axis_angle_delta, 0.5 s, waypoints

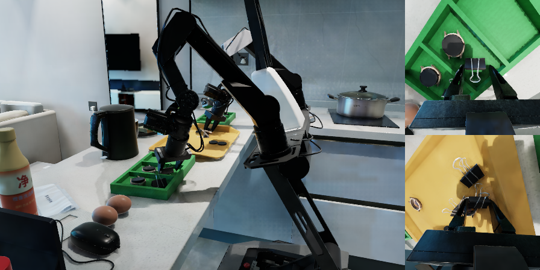R 331 -123 24, 39 12 -91, -39 -88 -28, 42. L 270 388 29, 40 -25 -88, -60 -80 -5, 49. Camera -152 1132 389, 37 -89 -28, -92 -38 0

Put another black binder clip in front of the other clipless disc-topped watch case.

right position: 0.1 -0.1 3.0; rotation: 0.72 -0.69 0.04 0.3; gripper: 3.0
left position: -0.1 -0.1 3.0; rotation: 0.76 -0.64 -0.09 0.2; gripper: 4.8
